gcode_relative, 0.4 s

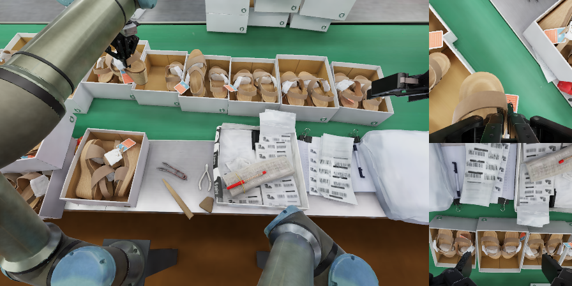R 373 -376 406, 46 0 -89, 2 100 1, 87. L 642 336 253, -14 13 -98, -74 65 19, 6. Camera 68 -3 757, 46 2 -89, 3 -100 -1

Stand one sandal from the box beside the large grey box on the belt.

T2 G91 G1 X-45.0 Y9.3 Z-10.4 A-0.6 B-0.7 C26.6 S0.0
